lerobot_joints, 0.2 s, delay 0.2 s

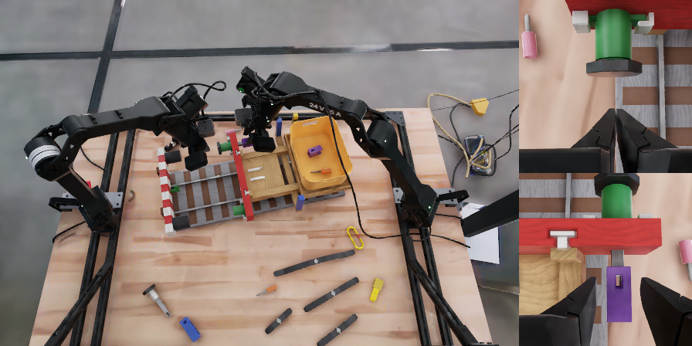R joints -31 136 127 -62 -19 -38, 225 31 119, -12 45 -89, 98 21 -2, 29. L joints 37 94 64 -41 9 25, 199 159 104, 8 -38 -92, -98 -20 0, 0. Camera -315 -10 1017, 43 1 -90, -1 -100 -1
{"right_j1.pos": -30.8, "right_j2.pos": 135.9, "right_j3.pos": 127.0, "right_j4.pos": -61.8, "right_j5.pos": -18.9, "right_j6.pos": -38.5, "right_grip.pos": 36, "left_j1.pos": 37.3, "left_j2.pos": 94.3, "left_j3.pos": 64.3, "left_j4.pos": -40.8, "left_j5.pos": 9.0, "left_j6.pos": 25.0, "left_grip.pos": 0}

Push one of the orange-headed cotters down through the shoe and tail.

{"right_j1.pos": -31.0, "right_j2.pos": 135.3, "right_j3.pos": 127.8, "right_j4.pos": -63.2, "right_j5.pos": -19.0, "right_j6.pos": -39.0, "right_grip.pos": 38, "left_j1.pos": 37.3, "left_j2.pos": 94.3, "left_j3.pos": 64.3, "left_j4.pos": -40.8, "left_j5.pos": 9.0, "left_j6.pos": 25.0, "left_grip.pos": 0}
